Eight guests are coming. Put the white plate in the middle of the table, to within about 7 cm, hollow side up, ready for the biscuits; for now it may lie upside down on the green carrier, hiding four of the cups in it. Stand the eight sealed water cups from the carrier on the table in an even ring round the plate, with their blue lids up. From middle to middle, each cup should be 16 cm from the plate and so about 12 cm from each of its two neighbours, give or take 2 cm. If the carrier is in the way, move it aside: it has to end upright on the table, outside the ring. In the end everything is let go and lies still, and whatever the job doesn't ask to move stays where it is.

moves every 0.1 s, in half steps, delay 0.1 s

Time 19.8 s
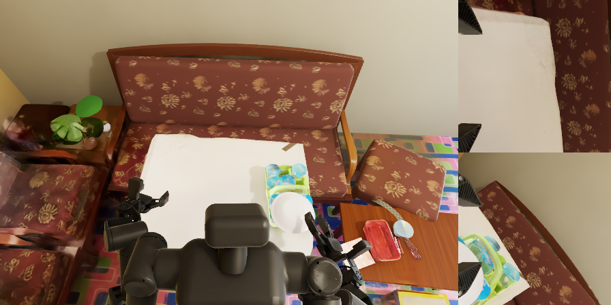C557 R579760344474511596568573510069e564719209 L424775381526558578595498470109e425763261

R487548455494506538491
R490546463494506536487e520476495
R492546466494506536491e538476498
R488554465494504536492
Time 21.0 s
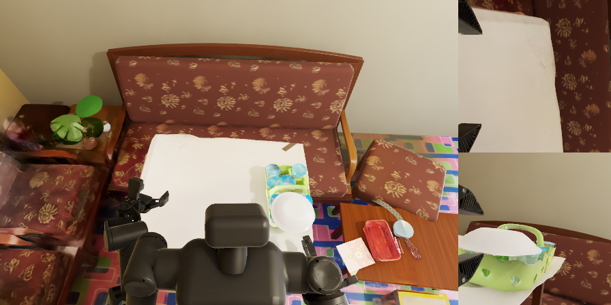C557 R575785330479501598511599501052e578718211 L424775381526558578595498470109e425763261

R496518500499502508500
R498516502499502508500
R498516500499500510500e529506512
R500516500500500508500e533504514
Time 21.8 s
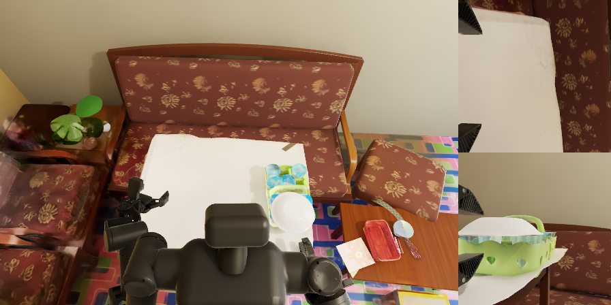C557 R575791330480500598500600500052e584721215 L424775381526558578595498470109e425763261

hold
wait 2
R495498522
R491496547
R489490553
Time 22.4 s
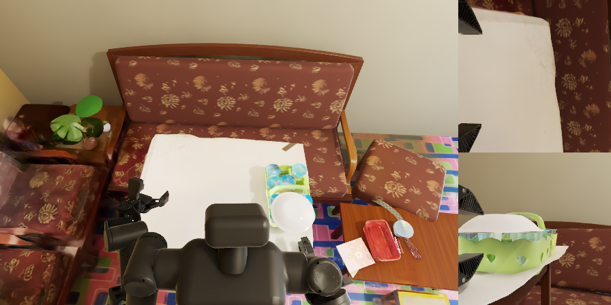C557 R574792334480502598500600498052e585722216 L424775381526558578595498470109e425763261

R491492547
R492496533502500500492
R495496522502500500492
R497498510502500500460
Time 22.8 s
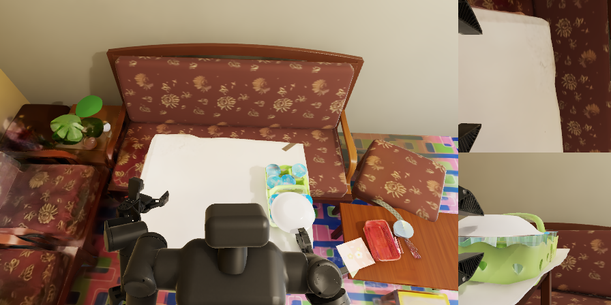C557 R573791341480501598500600499046e585726218 L424775381526558578595498470109e425763261

R498498504502500500460
R500498502500502500464
R500502500498502500481
R500506500498500500484e508498503
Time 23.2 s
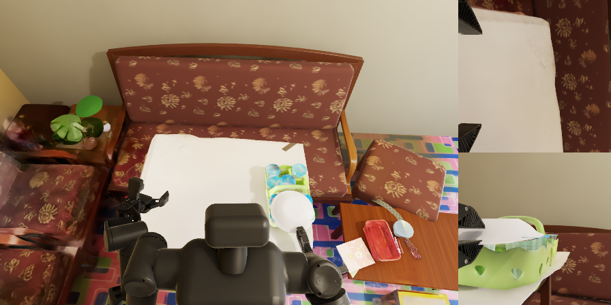C557 R573790342480499598500600501016e585727218 L424775381526558578595498470109e425763261

R500506498498500500484e510498503
R500506498498500500484
R500502498
R500496498
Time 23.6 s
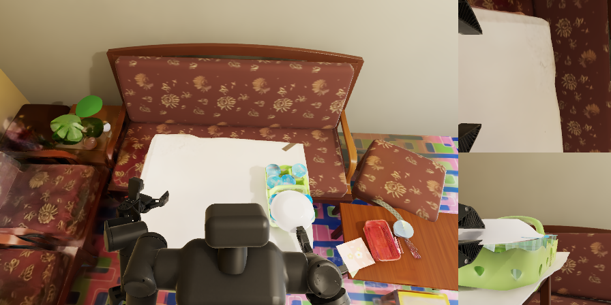C557 R573789342480499598499600501016e586727218 L424775381526558578595498470109e425763261

hold
R500504498498500498486
R500480500498500498486
R500456504498500498486
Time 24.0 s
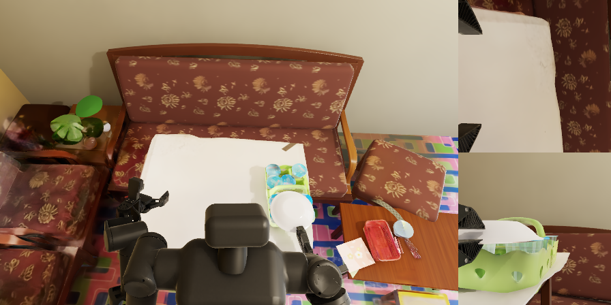C557 R572788342480500598500600500014e586725217 L424775381526558578595498470109e425763261

R498436506
R499430508500500500488
R500430506500500500490
R500430504500500498491
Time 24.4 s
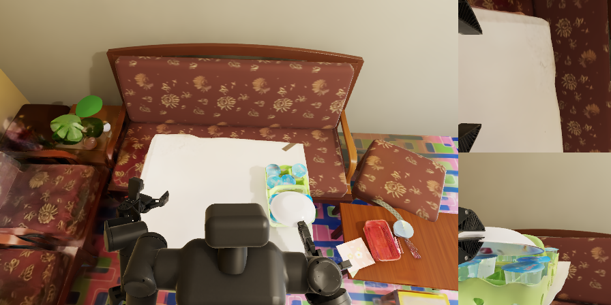C557 R572774344480500598499600500007e587717214 L424775381526558578595498470109e425763261

R502432496500500498493
R503434490500500500494
R505446486
R503446486
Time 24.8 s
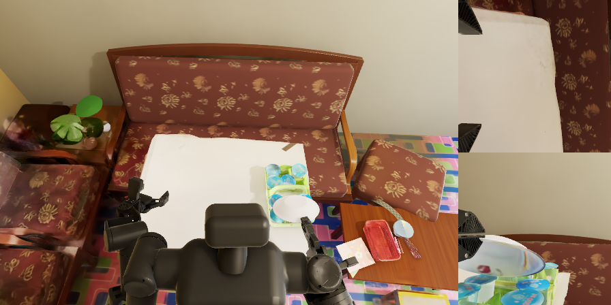C557 R572762343480500598499600500004e587708212 L424775381526558578595498470109e425763261

R501466492
R500486496
R500494500
R498494500
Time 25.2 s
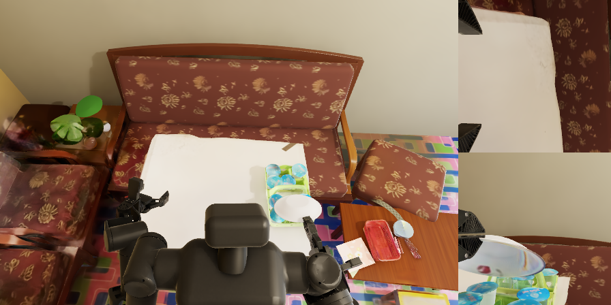C557 R573758341480501598500600499004e586703211 L424775381526558578595498470109e425763261

R498494500
R500494502
R500496502
R500496500
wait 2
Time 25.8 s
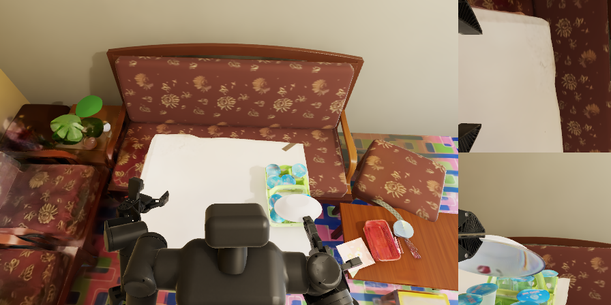C557 R573758341480500598500600500004e586702210 L424775381526558578595498470109e425763261

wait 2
R474492496501494492496
R447486489505486484496
R433484488505484482496
R433484488505484482496
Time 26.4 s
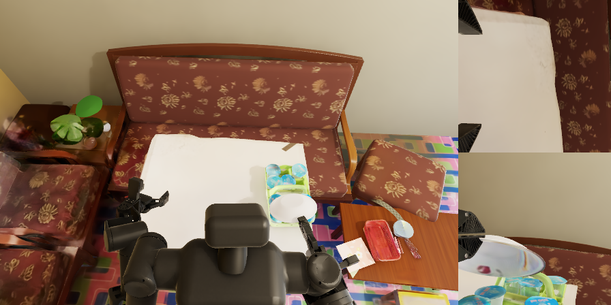C557 R564755340472500596510599503004e585701210 L424775381526558578595498470109e425763261

R432490498507486482496e504502502
R432498506507486482496e508518505
R431504514511486477496
R435504522516490471496
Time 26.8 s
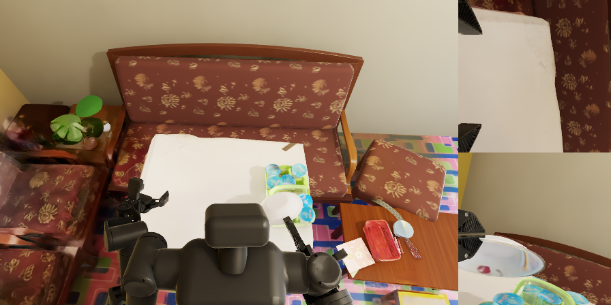C557 R549755340461501592525596510004e584705210 L424775381526558578595498470109e425763261

R440510530518492469496
R442514534516492471496e497572518
R442516536516492473496e506574526
R438516534516492473496
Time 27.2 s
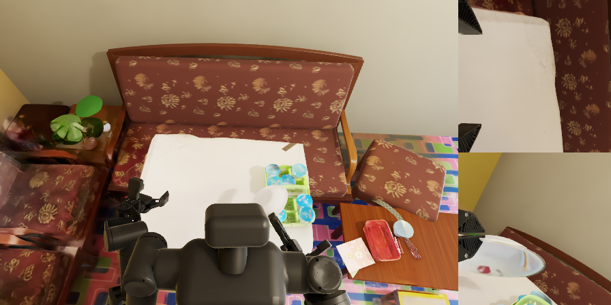C557 R537758346455500589546586523004e581718213 L424775381526558578595498470109e425763261

R440516536516492473496
R442514538518492473496
R446514533516492475496e506562538
R452512531513494479496e514554539
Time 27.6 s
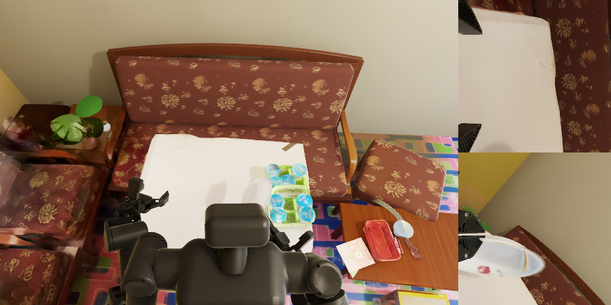C557 R525763352449500586560571535004e580730218 L424775381526558578595498470109e425763261

R471504518525496458496
R490498507540498439496
R500498502549500425496
R500498504557502412496
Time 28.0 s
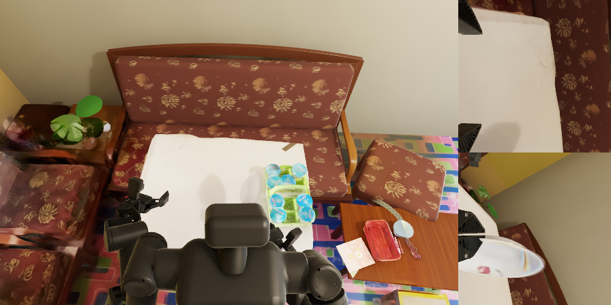C557 R521764354447501585581528551004e581736222 L424775381526558578595498470109e425763261

R502496504559502410496
R504496504559502410496e523510517
R504496504553500419496e527506516
R500494502546498429496
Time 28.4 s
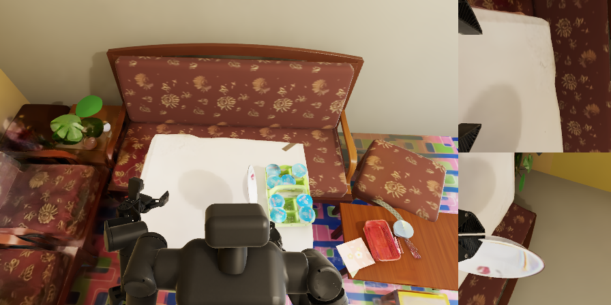C557 R521764354447501585574452547004e583738224 L424775381526558578595498470109e425763261

R493506514527494450496
R482516525512488467496
R474520530508486469496
R472522532508484467496
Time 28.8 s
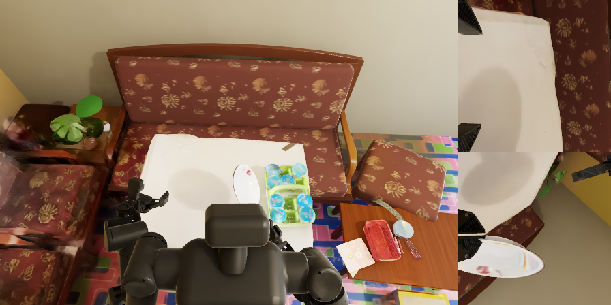C557 R518769357442509581551426545004e586742229 L424775381526558578595498470109e425763261

R472520530506484468496
R474520530508484467496
R472518528508482467496
R472522530506482468496
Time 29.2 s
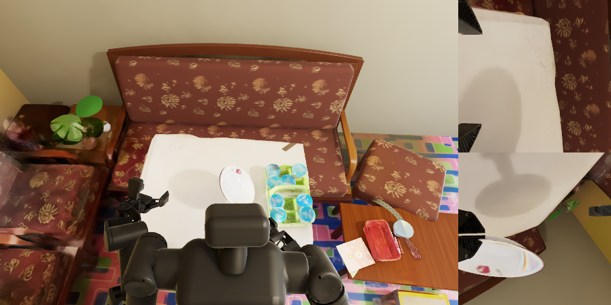C557 R513776362436523573524416548004e588748238 L424775381526558578595498470109e425763261

R470528532506484468496
R466534534508484467496
R468536534508482467496
R470534532506482468496
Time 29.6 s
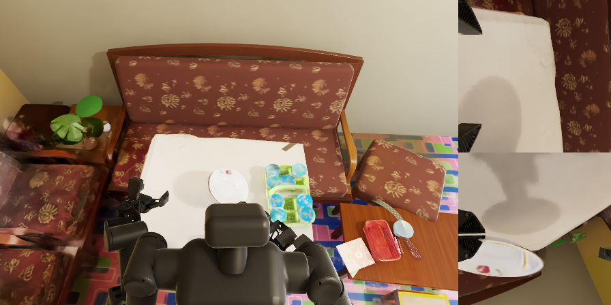C557 R507785368435538566496412547004e590754249 L424775381526558578595498470109e425763261

R474532530508482467496
R474532528508482469496
R477532523506484470496
R479528519506484470496
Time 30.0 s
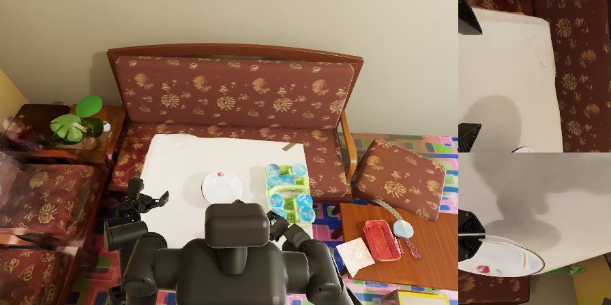C557 R503794372439553559469415543004e590759261 L424775381526558578595498470109e425763261

R483524515505490484496
R487522513504496496496
R490514507
R490510503
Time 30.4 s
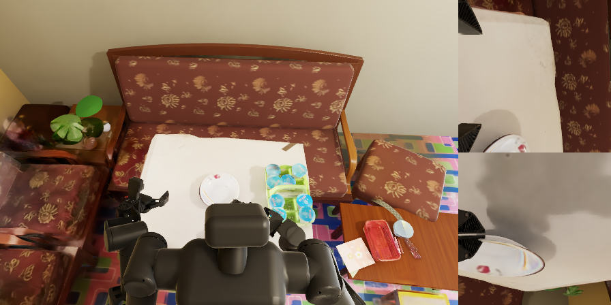C557 R501800374441557557460418541004e590761267 L424775381526558578595498470109e425763261

R492510504e505500510
R494514502e505500510
R496508504
R496506502
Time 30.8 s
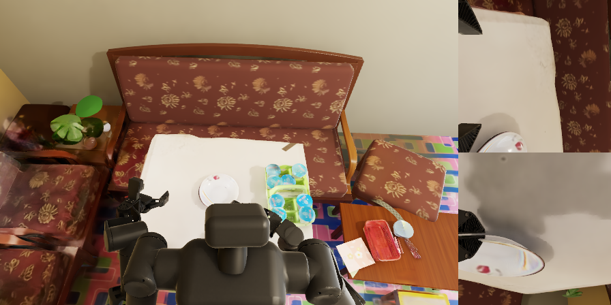C557 R501802374441557557460418540004e590761267 L424775381526558578595498470109e425763261

R496508504
R496510502
R496512500
R496510500
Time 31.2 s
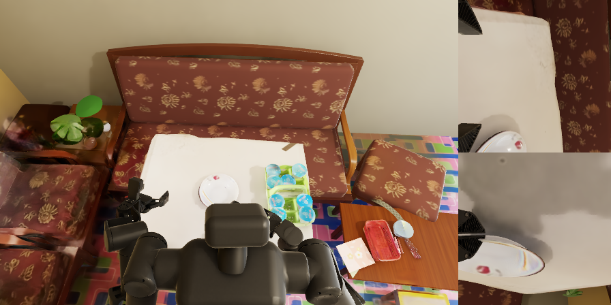C557 R501804375441556558461417539004e590761268 L424775381526558578595498470109e425763261

R498506500500498500517
R498506498500498500517
R498504498500500500514
R498502500500500500506
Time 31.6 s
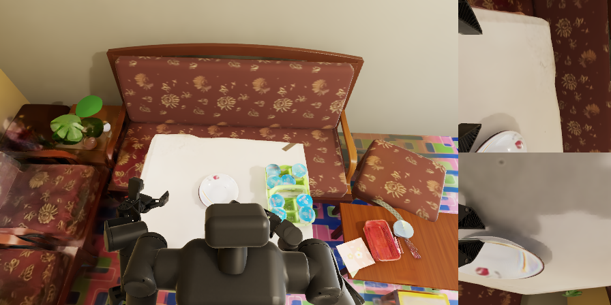C557 R501804375440556558460417539018e589761268 L424775381526558578595498470109e425763261

hold
hold
hold
hold
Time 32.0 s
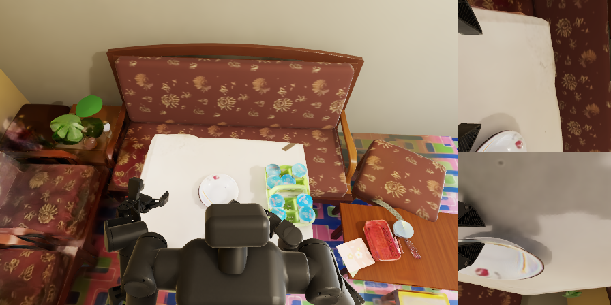C557 R500805375440556558460417539020e590760267 L424775381526558578595498470109e425763261

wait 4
R517486485
R532472470
R542470467496506504505
R544472471491510509505
R545476475485518515511
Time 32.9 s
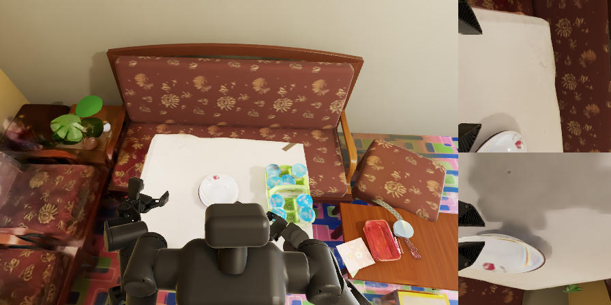C557 R507798369440555558465417543023e594757261 L424775381526558578595498470109e425763261

R545478481481524519509
R543480481477524521514
R543478483477524521511
R545478485479526521515
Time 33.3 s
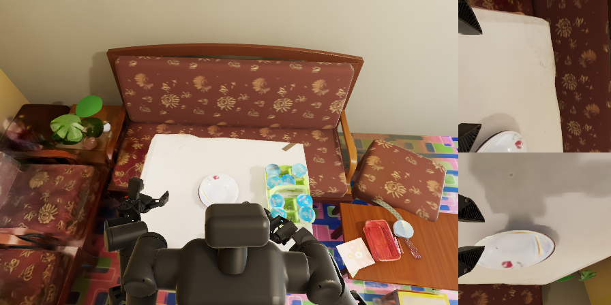C557 R515793366441554560486420559038e595753252 L424775381526558578595498470109e425763261

R545480483479526523511
R545482481479524523515
R547482481479524521511
R547484481479524521515
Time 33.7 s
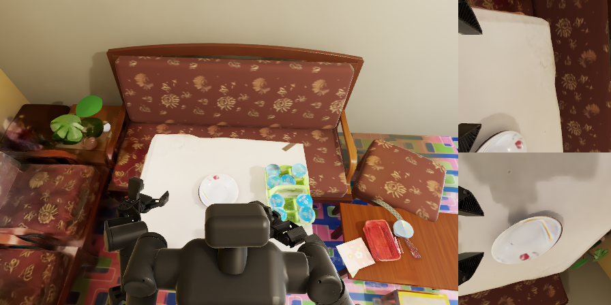C557 R524788363443553562511430570054e592749242 L424775381526558578595498470109e425763261

R547486481479524521510
R549492481479524519512
R547492481479524521508
R545494481479524521505
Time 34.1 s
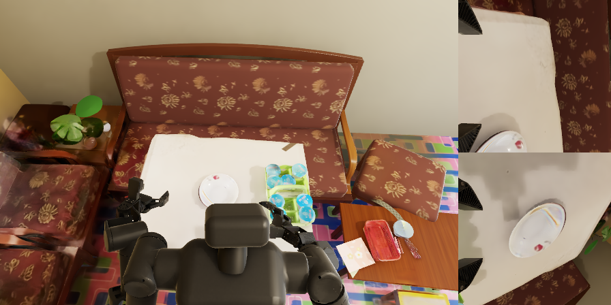C557 R532785360445553564534444576068e588745234 L424775381526558578595498470109e425763261

R547496481479524519500
R545496481479524519500
R545498481479524521500e490476473
R543500479481524521500e499474476
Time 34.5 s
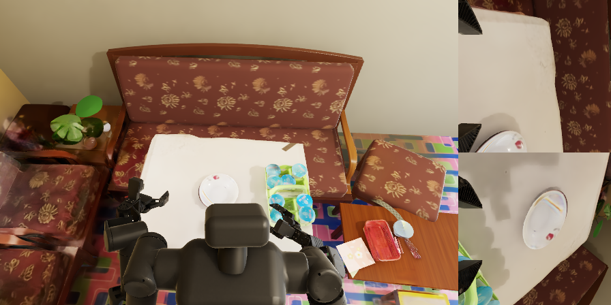C557 R541784357447554566555463575069e582742228 L424775381526558578595498470109e425763261

R545504479481522517500
R543504479481520519500
R541502481483520517500
R529502488489514509500e517478491
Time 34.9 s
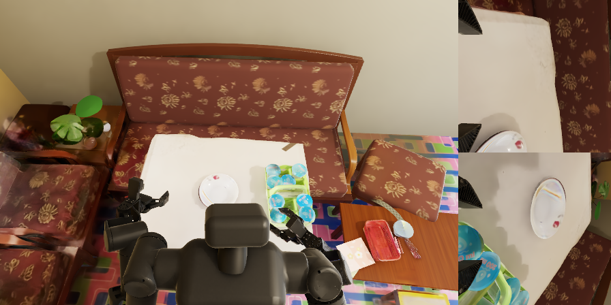C557 R549785353450555566570481569069e581739224 L424775381526558578595498470109e425763261

R521500489491510509500e530476492
R521504485489508509500
R523504489491510509500
R515500491494508506500
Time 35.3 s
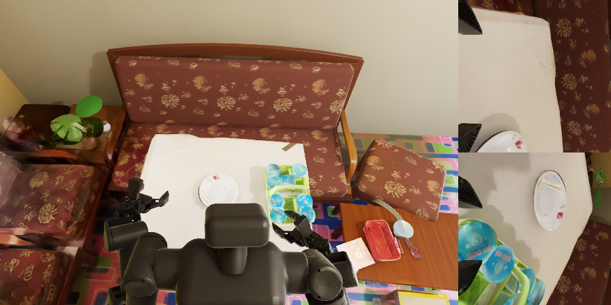C557 R553785351451556566576491564069e582736222 L424775381526558578595498470109e425763261

R513502491494506504500e522480495
R511502491494506506500e532478498
R513504491492506504500
R515504491492506504500
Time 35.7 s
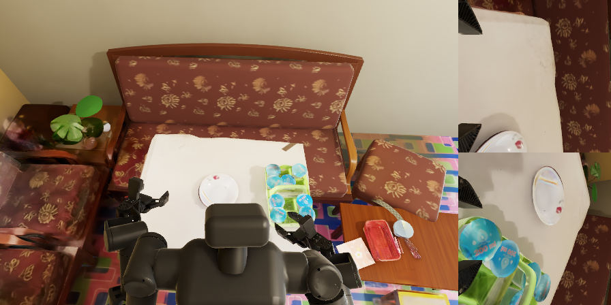C557 R555786350451557567579497561069e584734222 L424775381526558578595498470109e425763261

R514500493494506506500
R510500495496504504500e518484497
R504500498e522484499
R502502494
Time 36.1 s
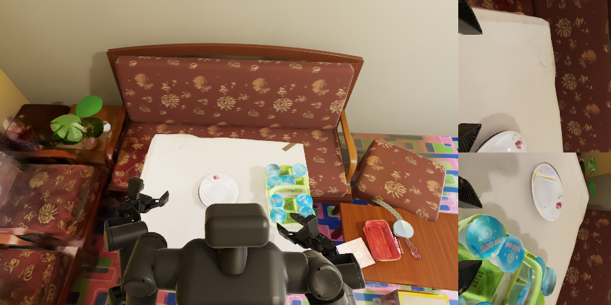C557 R557785350452557567581500559069e585733221 L424775381526558578595498470109e425763261

R500502496
hold
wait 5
R489514517
R478530533
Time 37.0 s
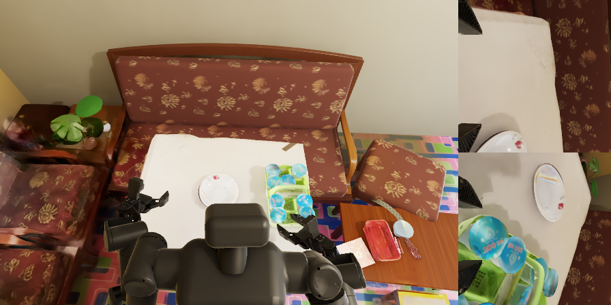C557 R557787350452557566581500558069e586734223 L424775381526558578595498470109e425763261

R472530540
R472526536
R480518525502498500493
R485512517502498500493
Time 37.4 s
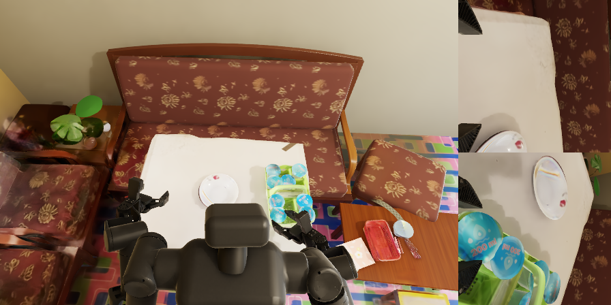C557 R552792356452557566581500559068e588739228 L424775381526558578595498470109e425763261

R495504510500500500474
R496500504500500500477
R498500502500500500484
R498500502500500500488
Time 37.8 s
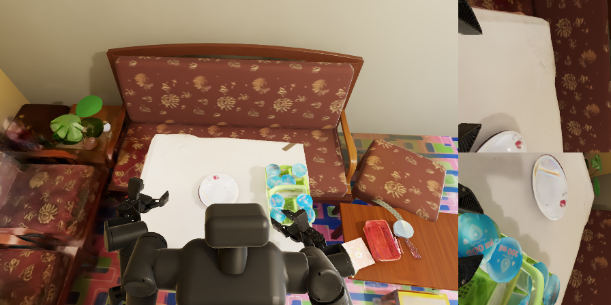C557 R551793358452557566581500559054e589741230 L424775381526558578595498470109e425763261

R500500502500500500489
R500500500500500500489
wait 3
R500484500
R500466500
R498440502
R498426502
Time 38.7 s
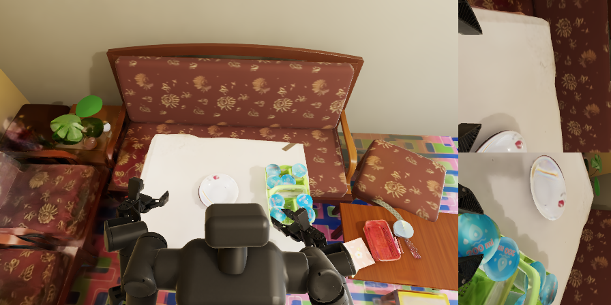C557 R551788357452558566581501559054e589741230 L424775381526558578595498470109e425763261

R500426504e512496505
R500432506e513500509
R502460506
R500480504
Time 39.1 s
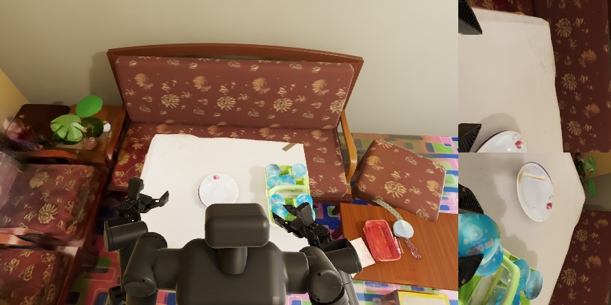C557 R551776358452558566581500558054e591741231 L424775381526558578595498470109e425763261

R500494500
R498496500
R498496500
R498496500
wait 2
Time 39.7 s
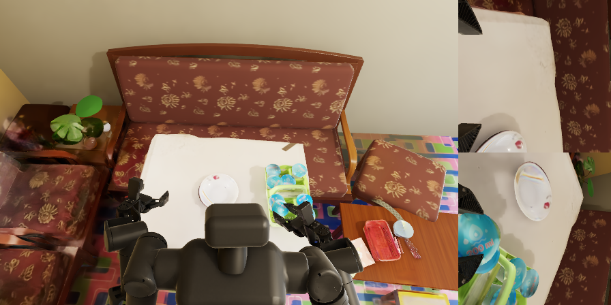C557 R551776358452557566581500559054e591742233 L424775381526558578595498470109e425763261

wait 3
R479472511500494500490
R459442523500486500490
R446444539506482500490
R445470548506484500490
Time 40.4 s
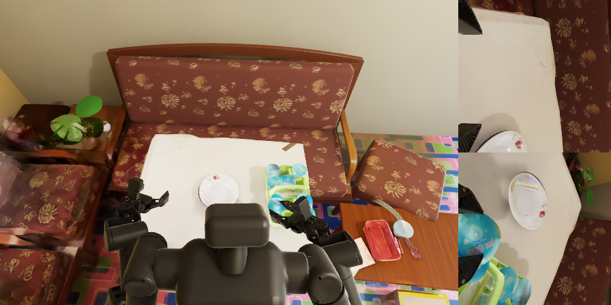C557 R545769361447558562576501565054e595747243 L424775381526558578595498470109e425763261

R436494542502486500490
R437500544502488500490
R434502540502488500490e518520595
R436502540502488500490e516514593
